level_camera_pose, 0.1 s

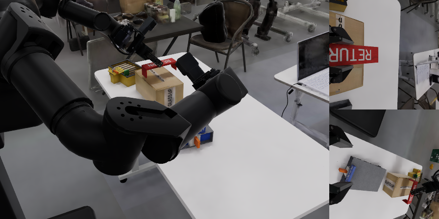R 75 528 792, -29 71 64, 75 -24 61, 68. L -36 580 1239, 62 71 34, 49 0 -87, 43. Camera 761, 0 56 83, 100 0 0
R519632448471571564575476561068 L491645560562571534549500413043

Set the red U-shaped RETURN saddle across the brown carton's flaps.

L491646560561571534549500413026
